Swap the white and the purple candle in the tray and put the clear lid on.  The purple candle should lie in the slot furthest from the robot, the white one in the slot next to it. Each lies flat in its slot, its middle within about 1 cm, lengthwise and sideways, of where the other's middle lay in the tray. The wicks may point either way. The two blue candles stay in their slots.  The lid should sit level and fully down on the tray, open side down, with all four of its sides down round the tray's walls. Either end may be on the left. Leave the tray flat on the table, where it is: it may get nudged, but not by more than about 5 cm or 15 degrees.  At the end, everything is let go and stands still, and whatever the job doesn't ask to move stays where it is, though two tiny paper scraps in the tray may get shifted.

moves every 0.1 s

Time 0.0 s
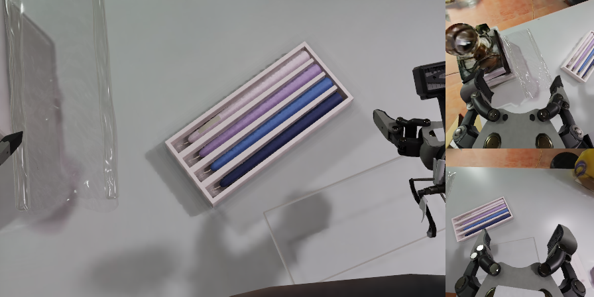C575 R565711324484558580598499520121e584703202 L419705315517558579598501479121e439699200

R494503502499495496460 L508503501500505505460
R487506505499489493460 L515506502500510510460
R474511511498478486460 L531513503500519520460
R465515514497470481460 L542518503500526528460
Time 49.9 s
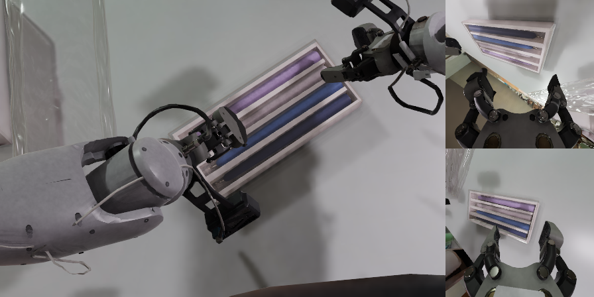C575 R543737348439576520563532570085e604662265 L494734315532585542424549458112e411642259

hold
hold
hold
hold
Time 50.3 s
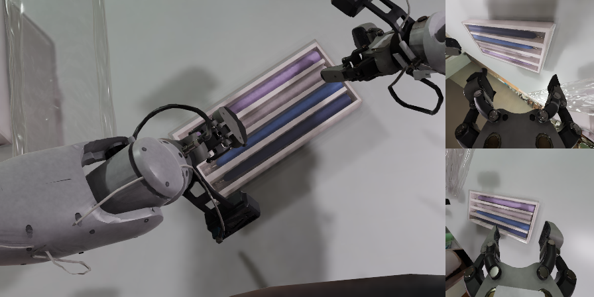C575 R543736348439576520563532570085e605662265 L493734315532585542424549458112e411642259

hold
hold
hold
hold
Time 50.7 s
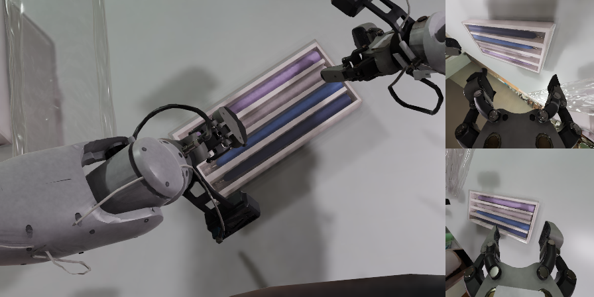C575 R543736348439576520563532570085e605662265 L493734315532585542424549458112e411642259

done
